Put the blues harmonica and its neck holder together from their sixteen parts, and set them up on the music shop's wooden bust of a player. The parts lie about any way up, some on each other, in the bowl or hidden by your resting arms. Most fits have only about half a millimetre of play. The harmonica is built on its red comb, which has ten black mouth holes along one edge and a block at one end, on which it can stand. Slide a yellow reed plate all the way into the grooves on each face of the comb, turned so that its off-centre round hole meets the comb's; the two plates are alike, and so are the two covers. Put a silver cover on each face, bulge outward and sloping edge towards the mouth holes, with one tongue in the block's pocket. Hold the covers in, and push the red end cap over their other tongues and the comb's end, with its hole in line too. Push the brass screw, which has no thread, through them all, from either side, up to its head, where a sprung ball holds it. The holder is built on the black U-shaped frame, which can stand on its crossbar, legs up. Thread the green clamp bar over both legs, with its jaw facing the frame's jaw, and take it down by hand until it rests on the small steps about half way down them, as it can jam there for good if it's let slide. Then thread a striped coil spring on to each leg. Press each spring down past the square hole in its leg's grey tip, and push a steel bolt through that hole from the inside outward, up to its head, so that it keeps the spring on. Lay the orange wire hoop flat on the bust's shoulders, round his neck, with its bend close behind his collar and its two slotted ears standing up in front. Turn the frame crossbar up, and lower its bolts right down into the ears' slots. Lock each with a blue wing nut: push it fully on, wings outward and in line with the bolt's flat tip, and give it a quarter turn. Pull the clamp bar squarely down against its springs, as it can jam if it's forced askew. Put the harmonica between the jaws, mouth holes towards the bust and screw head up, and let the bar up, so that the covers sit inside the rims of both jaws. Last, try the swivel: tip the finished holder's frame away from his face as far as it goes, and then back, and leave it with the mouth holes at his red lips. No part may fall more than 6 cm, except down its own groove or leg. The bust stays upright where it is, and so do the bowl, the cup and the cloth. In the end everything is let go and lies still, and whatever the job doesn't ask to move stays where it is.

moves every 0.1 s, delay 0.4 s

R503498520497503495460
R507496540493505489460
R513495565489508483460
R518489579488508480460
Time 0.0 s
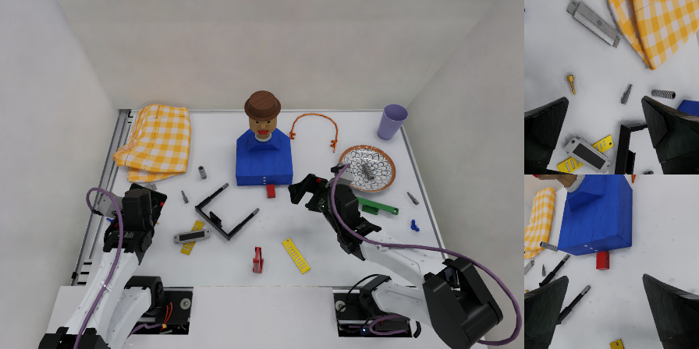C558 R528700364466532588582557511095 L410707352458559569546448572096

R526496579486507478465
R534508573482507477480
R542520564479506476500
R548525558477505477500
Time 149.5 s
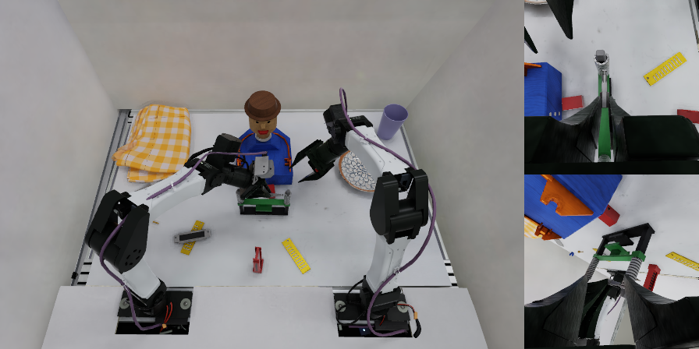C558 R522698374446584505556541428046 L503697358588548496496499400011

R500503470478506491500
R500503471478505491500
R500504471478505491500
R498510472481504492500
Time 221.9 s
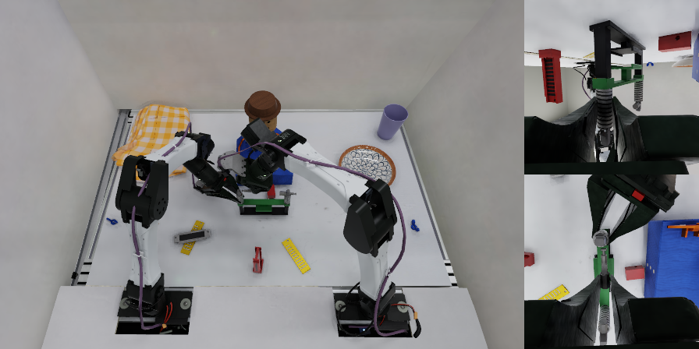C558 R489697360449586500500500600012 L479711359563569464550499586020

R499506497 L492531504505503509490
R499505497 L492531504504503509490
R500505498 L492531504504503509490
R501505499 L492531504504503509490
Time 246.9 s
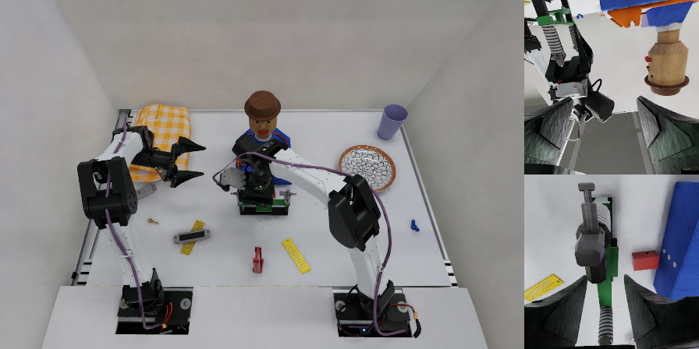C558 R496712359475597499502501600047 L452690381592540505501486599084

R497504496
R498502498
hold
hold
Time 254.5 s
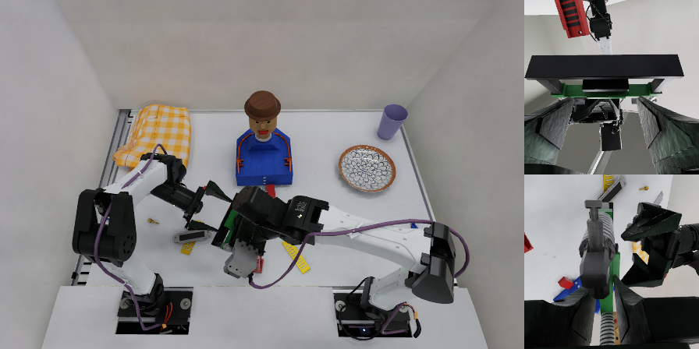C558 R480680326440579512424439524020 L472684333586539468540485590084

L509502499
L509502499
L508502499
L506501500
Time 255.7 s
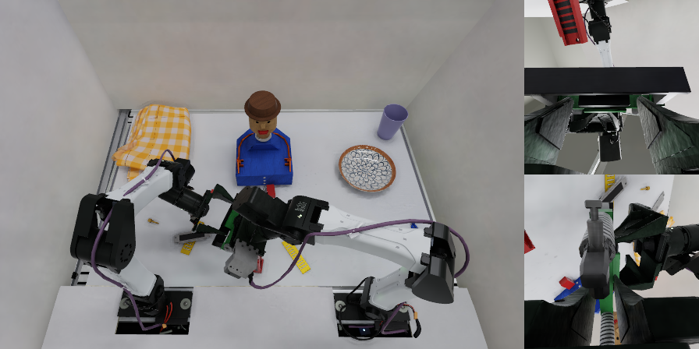C558 R480680326441580512424440524020 L477686332586539469540485591084

L500500500500500499460
L500500500500500499460
L500500500500500499460
L500500500500500500460
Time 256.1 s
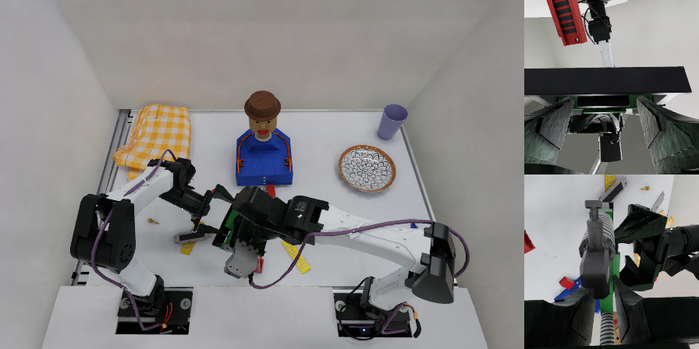C558 R480680326441580512424440524020 L477686331587539468540484590084

L500500500500500500460
L500500500500500500460
hold
hold
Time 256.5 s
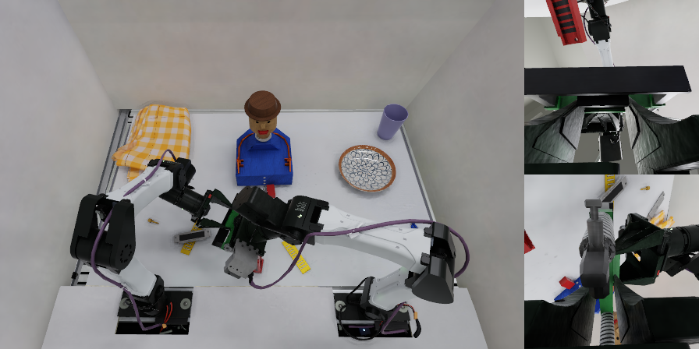C558 R480680326441580512424440524020 L477686332587539469540484590052

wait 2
R500500500500500500528
R500500501500500500528
R500500500500500500526
R503506499
R505510498499500496500
R505510498499500496500
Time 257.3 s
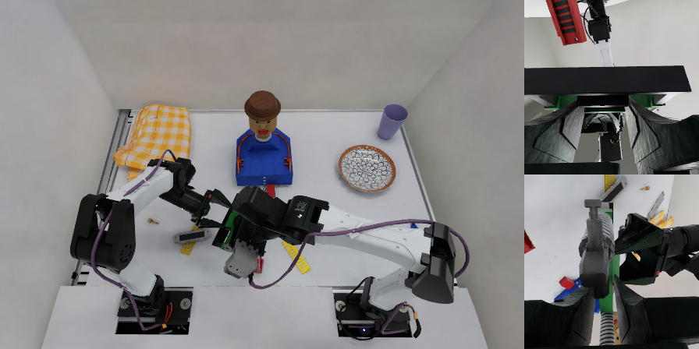C558 R480680326440579512424439524032 L477686332587539469540484590052

R505510498499500496500
R505510498499500496500
R505510498499500496500
R505509499499500497500
R505509499499500497500
R504507499
R502505499
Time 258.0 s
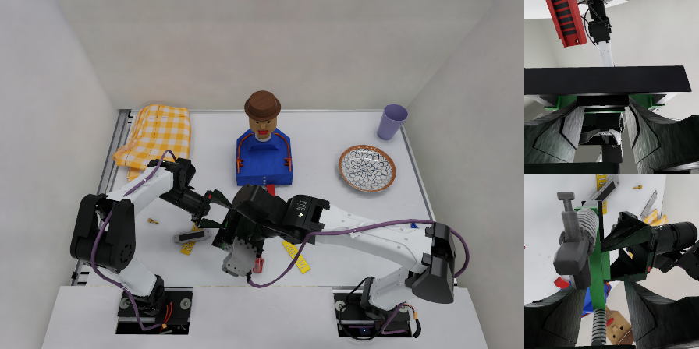C558 R479678326438578513426437523046 L477687332587539469540483590052

hold
hold
hold
hold
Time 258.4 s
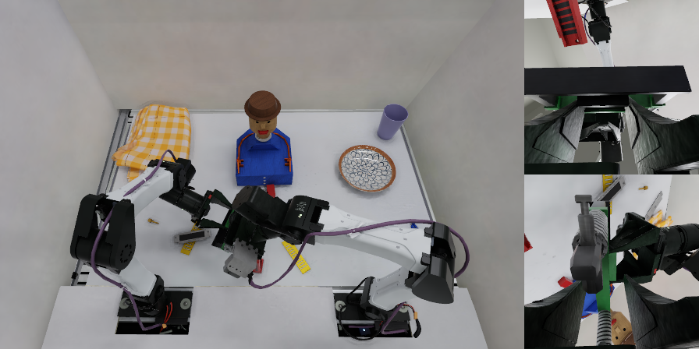C558 R480680326440579512424439524046 L477687331586539469540484590052

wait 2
R503496500
R506493501
R509488500
R512483500
R511474500500501503500
R508467500499501506500
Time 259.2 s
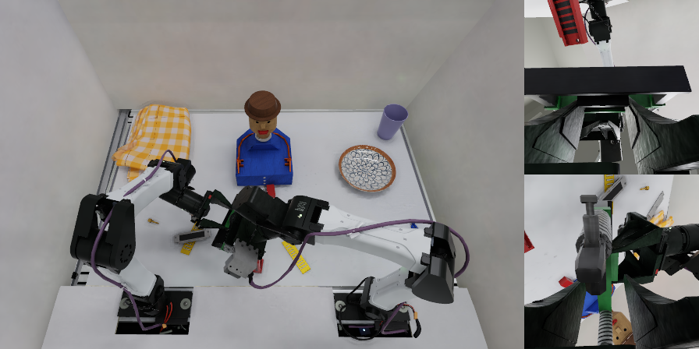C558 R480680326441580512424440524046 L477686331586539468540485590052

R502460501498501509500
R497456501496500512500
R493456500494500513500
R492457499493500514500
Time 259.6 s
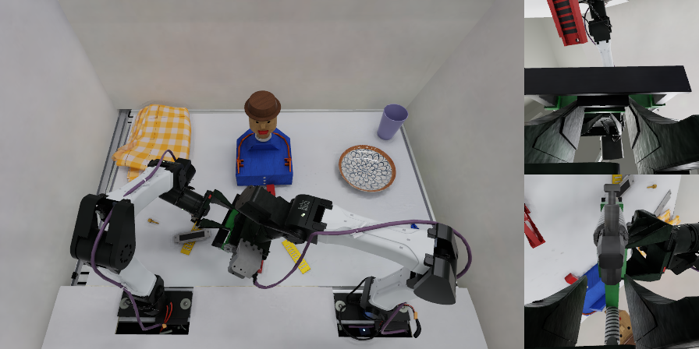C558 R484680325443582512422442525046 L477686331586539468540484590052

R491457498492500515500
R491458498491500515500
R492456500489501516500
R492454501487502517500
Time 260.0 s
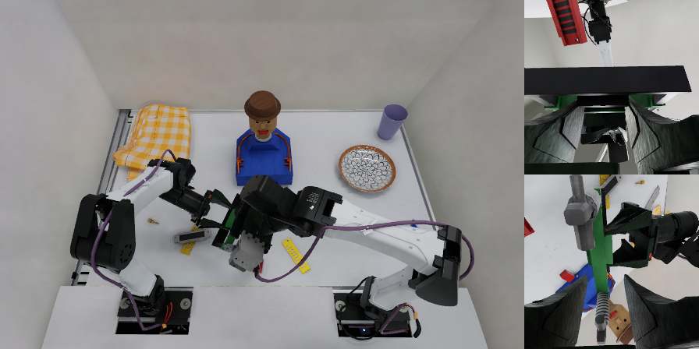C558 R484672327438578511426438527046 L477686331586539468540484590052

R492451506481505520500 L500504501507503501490
R492450510476507521500 L500507502513506504490
R495459521466514523500 L500511503520509506490
R497470529458518523500 L499516505525511509490
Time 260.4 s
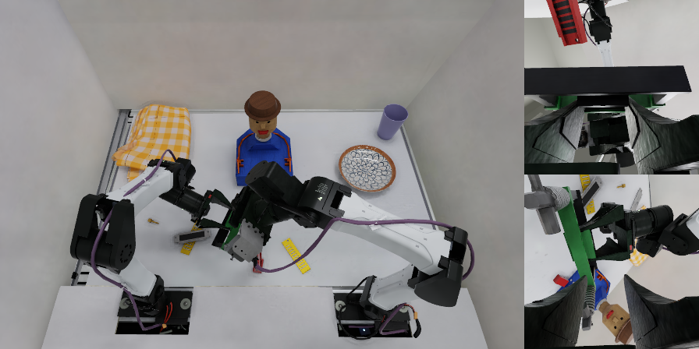C558 R482664329430571508434432532046 L477686331586539468540484590052

R503487536450523522500 L498520507527512510490
R505494540446526521500 L497522509529513511490
R509501539443526521500 L496522512530513511490
R512510537441526520500 L495523514530512512490
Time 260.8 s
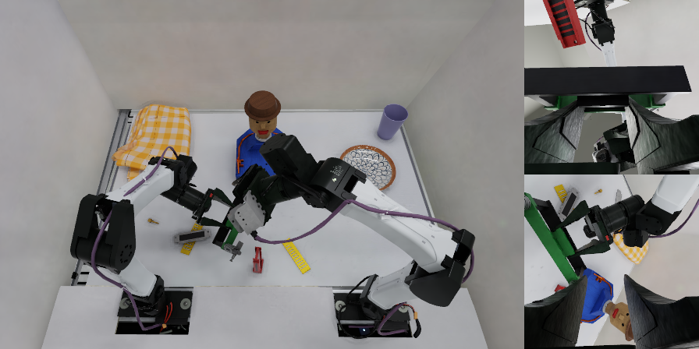C558 R483653336420559505452431554046 L478686332585542468544477587052

R517516534440525519500 L495523518530512512490
R520517533441524519500 L495522520531511513490
R526515532441523521500 L495519524531511513490
R530514532441523522500 L495519527532511513490
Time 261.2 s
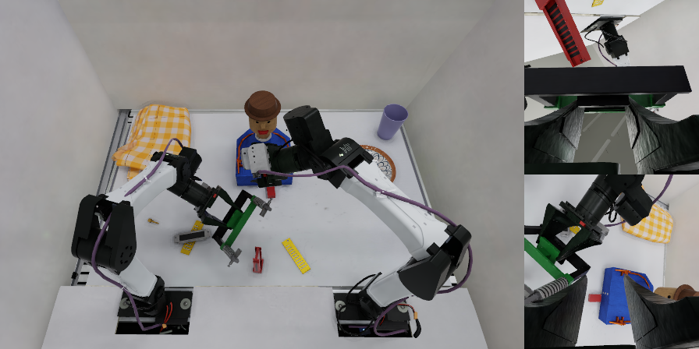C558 R490655352412547507487461591046 L478689333578555471555461574052

R537515532441523524500 L495516530532510513490
R541515533442522525500 L495515533533509513490
R546521532445520527500 L496513536533509514490
R549525533449518528500 L497511540534508514490
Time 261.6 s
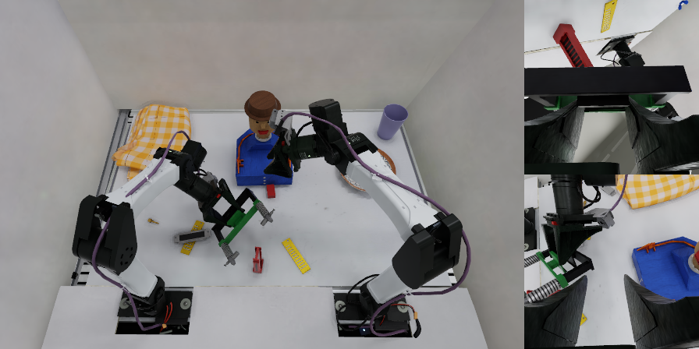C558 R501665364408538513521517596046 L478693337571567477566450556052

R539539530466511525500 L498507544535507514490
R528549528483505520500 L498505548535506514490
R511531517497499514500 L497504540528503511490
R501508508504496509500 L496503533522501508490
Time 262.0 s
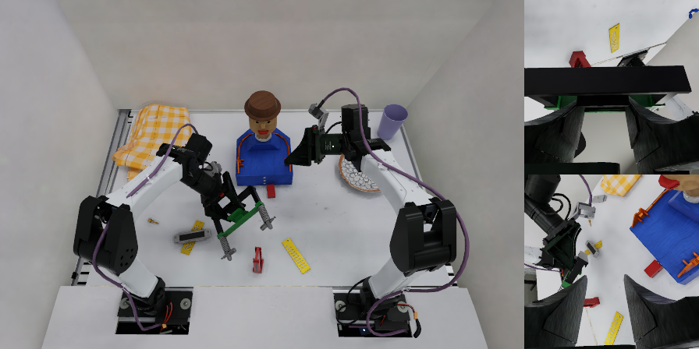C558 R517676376407528524536571561046 L478695342562577487575445537052

R497484503509495506500 L496504526516499506490
R497478501510495504500 L496504522513499504490
R498482499507496503500 L497503521512499504490
R498484499506496503500 L498502521511499503490
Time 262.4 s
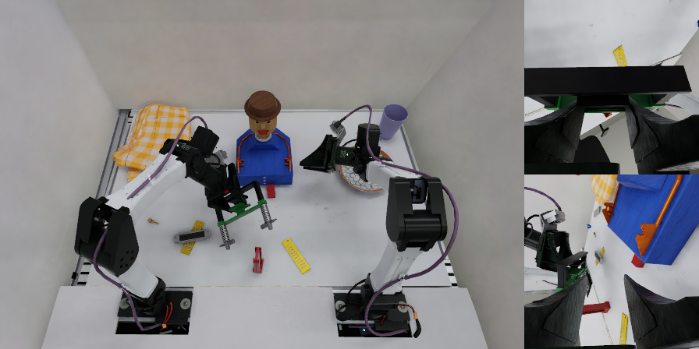C558 R528695383407520530529590532046 L479696348556583500582445519052

R499485500505497502500 L498502519510498503490
R499488500504498502500 L499501515508498502490
R500490501503499501500 L500500511506499501490
R500491502 L500499506503499500490
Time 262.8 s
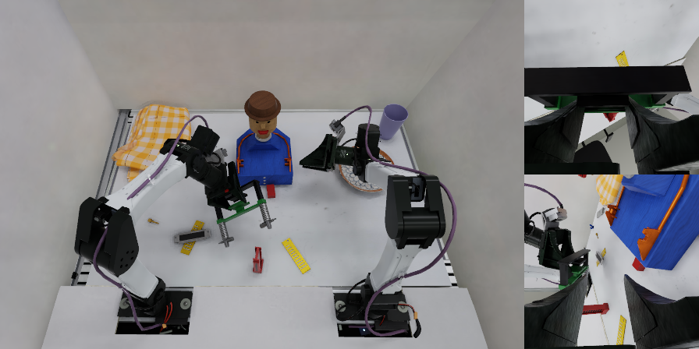C558 R527694384406516529526589536046 L479697350554584503583446516052

R500493502 L500499502
R500496502
hold
R500502500
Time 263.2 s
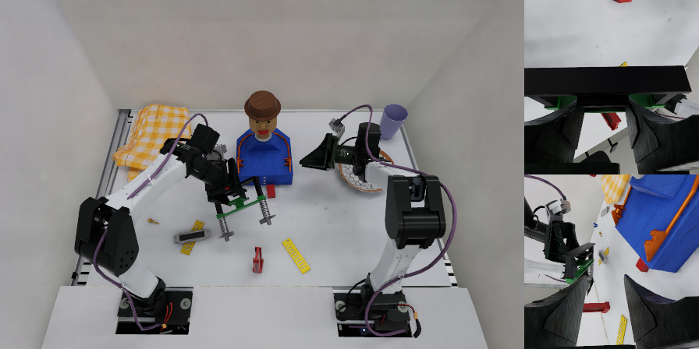C558 R527692384405513527523589539046 L478697354552585510584447513052

R500503500
R500503500
R500503500
R500503500
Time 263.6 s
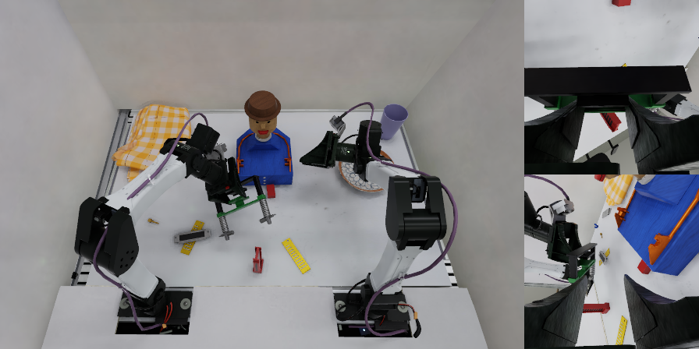C558 R527690384404513527523588541046 L478697355552585511584447512052

R500503500
R500503500
R500503500
R500502500
R500503500
R500503500
R500502500
R499517502504500499500 L502497505505501502490
R497532505509500498500 L503496512510503504490
R495545506513499498500 L503494519515503506490
R495543505510499498500 L505490529522504508490
R496531502507499498500 L506486538527504509490
R496513501506499499500 L507481545531504510490
R496506500506499499500 L507478548533503511490
R496507499503499499500 L507475550534502512490
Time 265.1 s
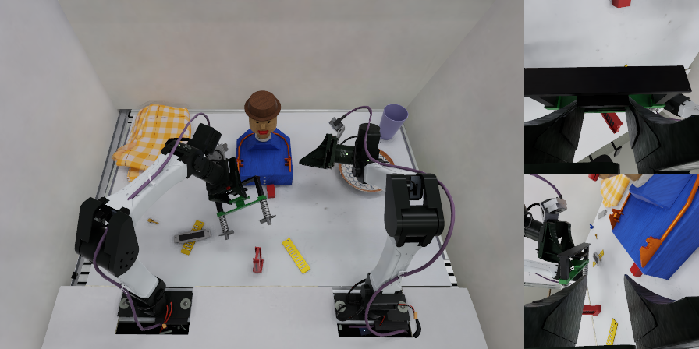C558 R527696385405512528524585547046 L479697355550586513585449509052

R497508498 L507473550535500512490
R497509498 L508470551535499512490
R498508498 L508466552536497512490
R499508498 L509461552537496512490
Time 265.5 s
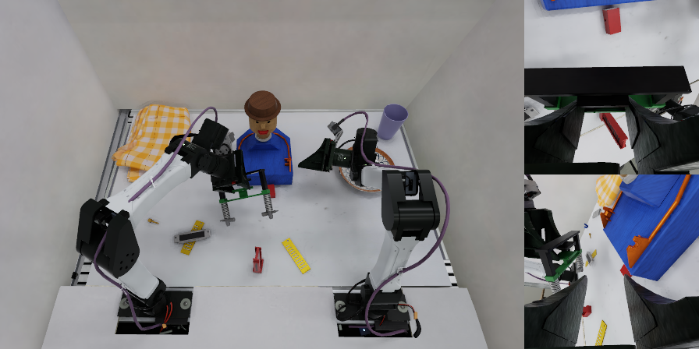C558 R527699386405511528524583550046 L481694363545584529589455493052

R500506499 L510459552537494511490
R500503500 L509460548534493510490
L508462545532492509490
L507464542530490507490
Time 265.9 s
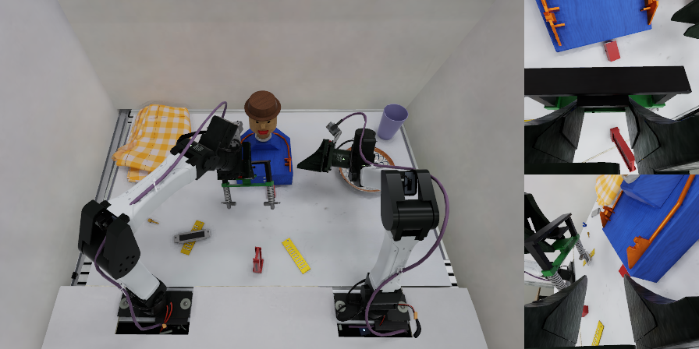C558 R526700386405511528525582552046 L484689371539579547592467480052

L507466540529489507490
L507468538528488506490
L508469538527487505490
L508471538526486505490
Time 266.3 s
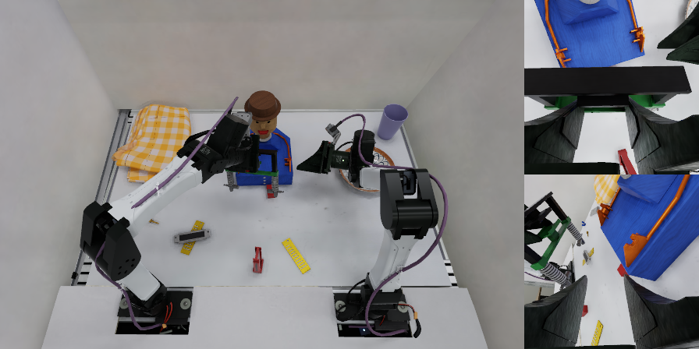C558 R526701386405512527525582551046 L488682377533569564594479473052

L507474537525485504490
L507476535524484504490
L506476533523484502490
L505477531522484501490
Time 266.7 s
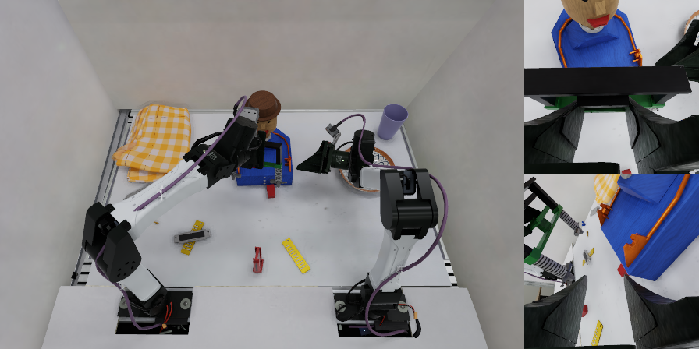C558 R526701386405512527525582551046 L491677381528559576596489474052

L504479530521484501490
L503482528521483501490
L502485527520482501490
L502488525519482500490
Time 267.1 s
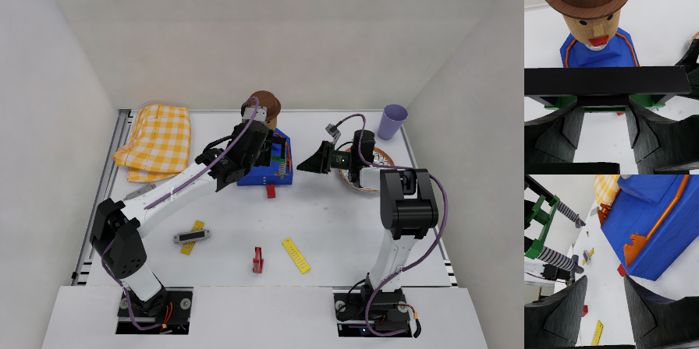C558 R526701386405512527525582551046 L494676385521550584597496478052

L501490523518482500490
L499494521517483500490
L497497519515484499490
L495498517514485499490
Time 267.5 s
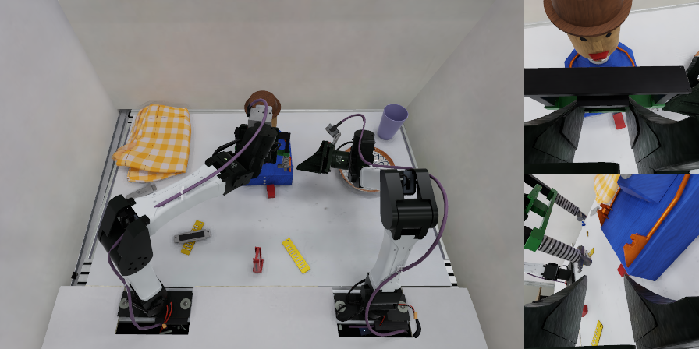C558 R526701386405512527525582551046 L497675388515542590599499484052

L493502515511486500490
L491506514509487501490
L491509512508489501490
L490511512507490501490
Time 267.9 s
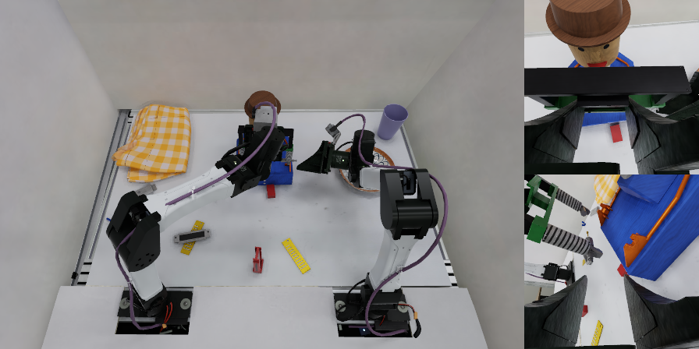C558 R526701386405512527525582551046 L499674391509534594600500490052

L490509511507490501490
L490506511506490501490
L491503510507490501490
L491502510506490501490
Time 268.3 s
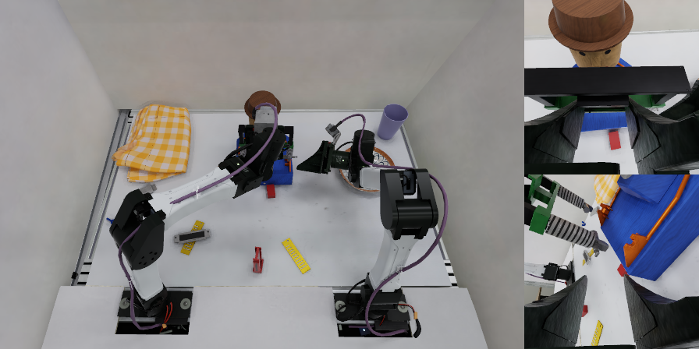C558 R526701386405512527525582551046 L500675393507531595600499493052

L491502510506490501490
L490503510506490501490
L491502509506491501490
L491498506506492501490
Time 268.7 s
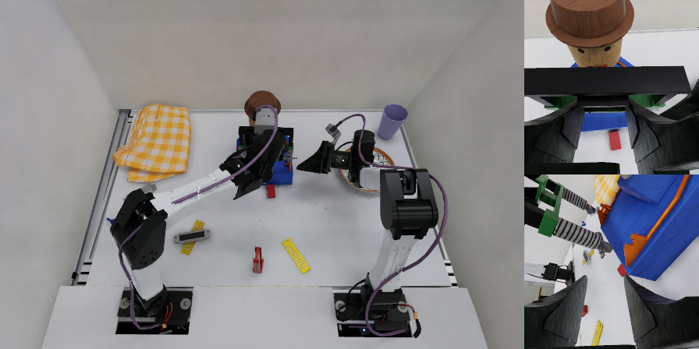C558 R526701386405512527525582551046 L500677393507531595600499493052

L492493504505493500490
L494490503504495499490
L496492502503497499490
L498495501
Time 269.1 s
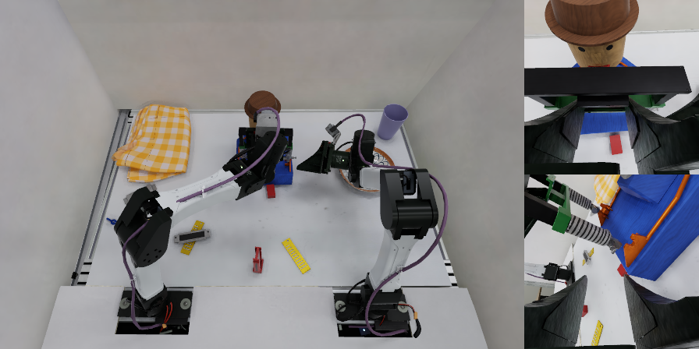C558 R526701386405512527525582551046 L499679394503529596600501496052

L500498500
hold
hold
hold
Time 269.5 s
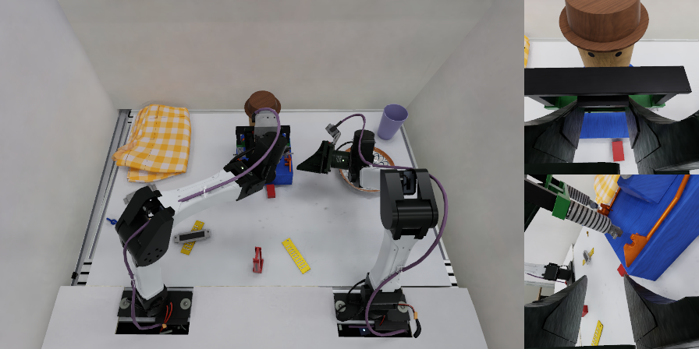C558 R526701386405512527525582551046 L497678395498525597600501502052

hold
L501503499
L502506499498501500490
L502509499
L502511499497502500490
L502514499496502500490
L502517499496502501490
L503517499496502500490
L503516499496502500490
L503515499496502500490
L503514499496502500490
L503514499496502500490
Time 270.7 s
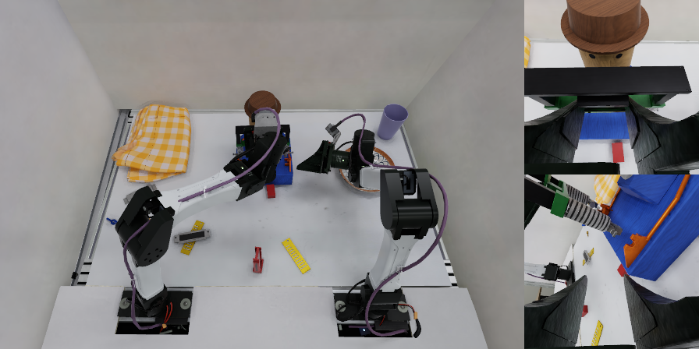C558 R526701386405512527525582551046 L497678395498525597600501502052

L503514499496502500490
L503513499497502500490
L501510499
L499506500
hold
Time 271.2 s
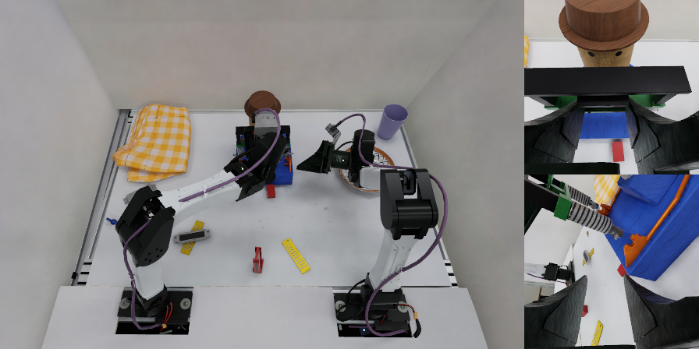C558 R526701386405512527525582551046 L498679395499525597600501501052

L499497501
L499497501
L500497501
L500497501
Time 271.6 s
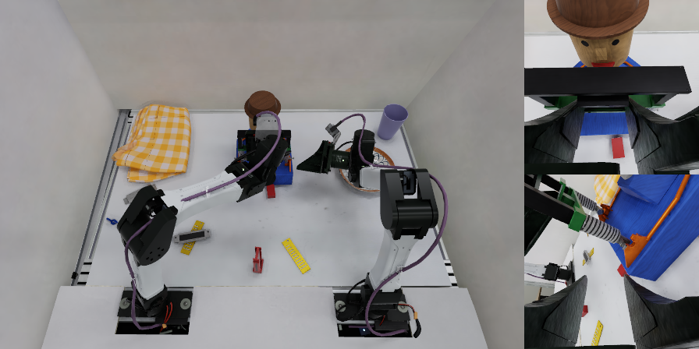C558 R526701386405512527525582551046 L498682395500528596600501499052

L500497501
L500497501
L500497501
L500497501
L500497501
L500497500
L500497500
L500497500
L500497501
L500497500
L500497501
L501498500
L502498499
L502498500502499499490
L502498500503499499490
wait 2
L499504498
L498505498
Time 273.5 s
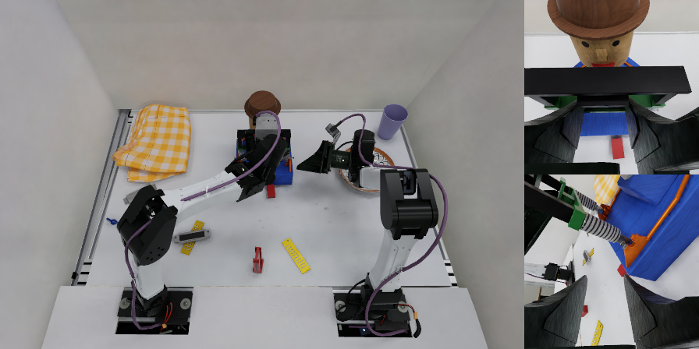C558 R526701386405512527525582551046 L498682395500528596600500500052

L499506498
L500504498
L501502499
L501501499
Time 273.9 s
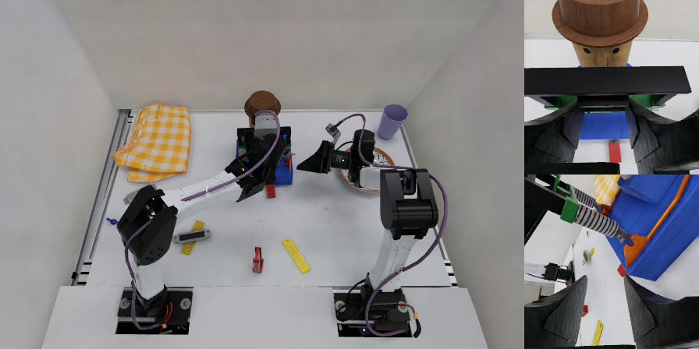C558 R526701386405512527525582551046 L498681396500525597600498501052

L501501499
L502501499
L502501499
hold
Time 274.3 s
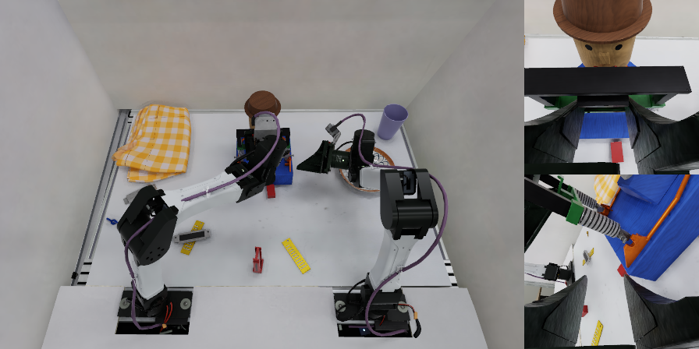C558 R526701386405512527525582551046 L498681396499526597600499501052

hold
hold
hold
hold
hold
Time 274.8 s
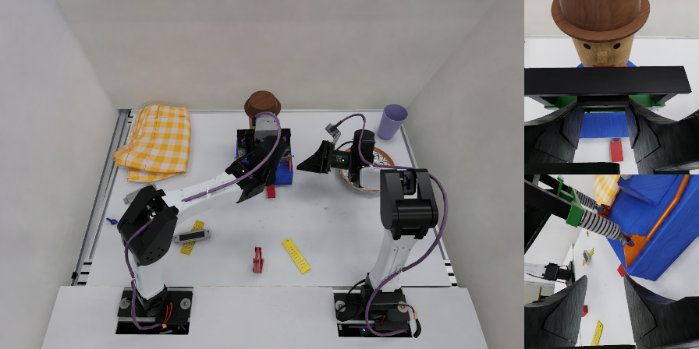C558 R526701386405512527525582551046 L498682395499526597600500501052

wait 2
L500501500
L500503500
L500504500
L500505500
L500505500
L500504500
L500504500
L500503500
L500504500
L500504501
L500505501
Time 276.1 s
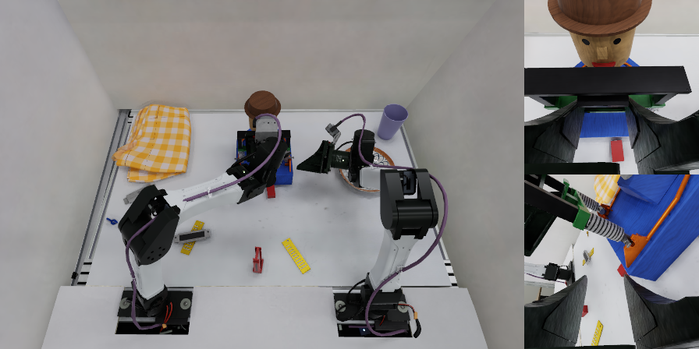C558 R526701386405512527525582551046 L498683395499526597600500501052

L500505501
L500506500
L500507500
L500507500
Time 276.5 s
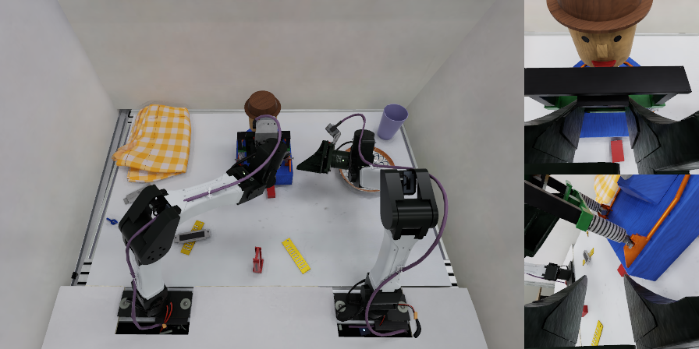C558 R526701386405512527525582551046 L498684395499526597600500501052

L500506500
L500506500
L500506500
L500506500
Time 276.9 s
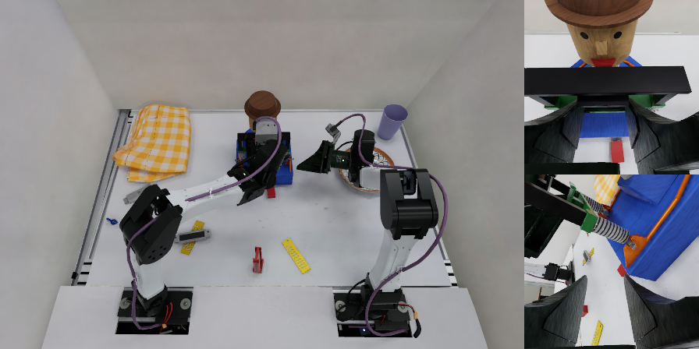C558 R526701386405512527525582551046 L498686395499526597600500501052

L500506500
L500506500
L500506499
L500506499
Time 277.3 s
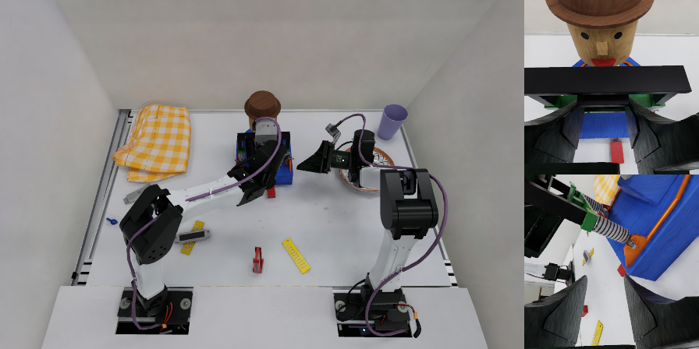C558 R526701386405512527525582551046 L498686395499525597600500501052

L500506499
L500505499
L500505499
L500505499
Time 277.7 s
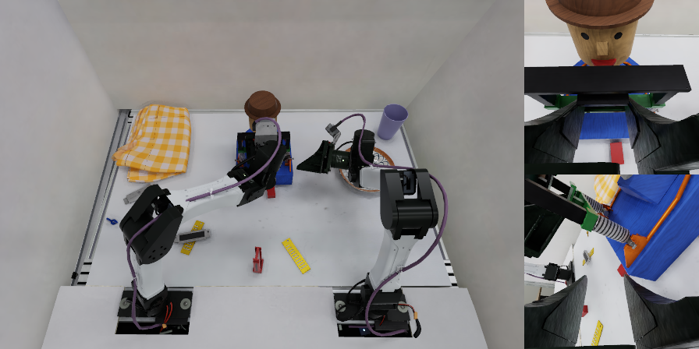C558 R526701386405512527525582551046 L498686395499524597600499501052

L500505499
L500505499
L501505499
L500505499
L500505499
L500505499
L500505499
L500504499
L500504499
L500500500500500500490
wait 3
L500500498503500500490
L500500495506500500490
L500501493509500500490
L500500492510500501490
L499500492510500501490
L499500492510501501490
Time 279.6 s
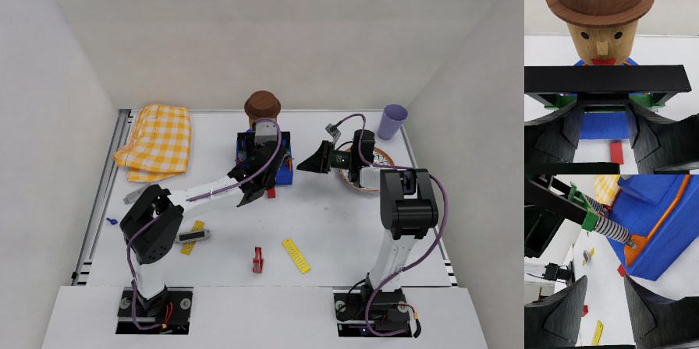C558 R526701386405512527525582551046 L498686395499523597600499502052

L500501492510501501490
L500501492510501502490
L501502492511500502490
L501502492511500502490
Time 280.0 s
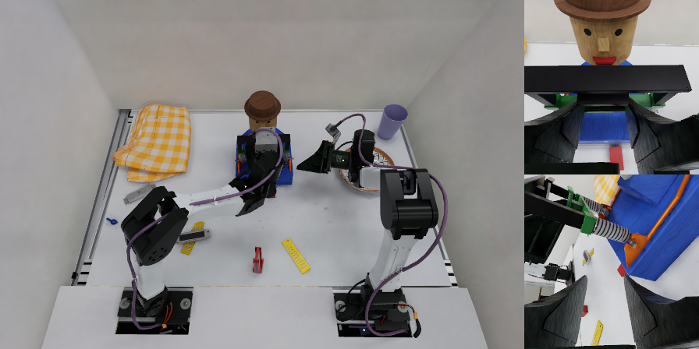C558 R526701386405512527525582551046 L498686393498513599600498502052

L501501494508500502490
L500500497505500501490
hold
hold
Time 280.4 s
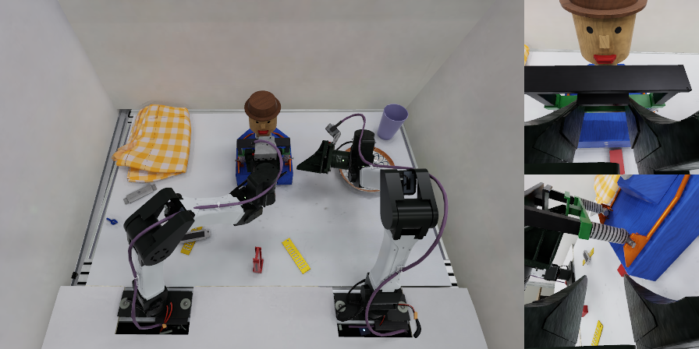C558 R526701386405512527525582551046 L498686391499503600600498501052

hold
hold
hold
hold
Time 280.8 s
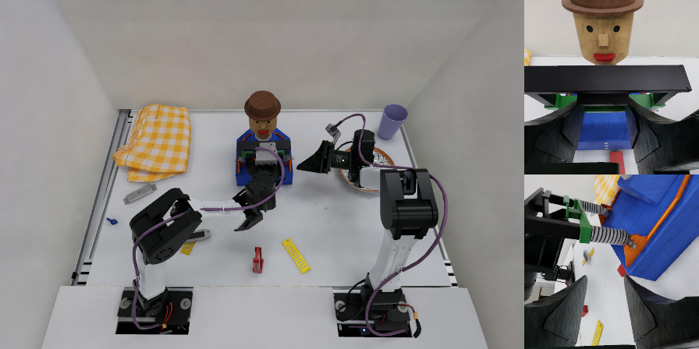C558 R526701386405512527525582551046 L498687389499498600600499501052

hold
hold
L500499500500500501529
L500499500500500501529
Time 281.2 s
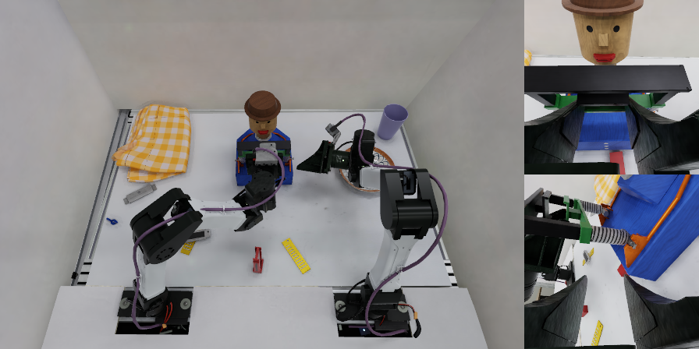C558 R526701386405512527525582551046 L498687389499497600600499501052

L500499500500500501528
L500497500
L500495500
L500496500
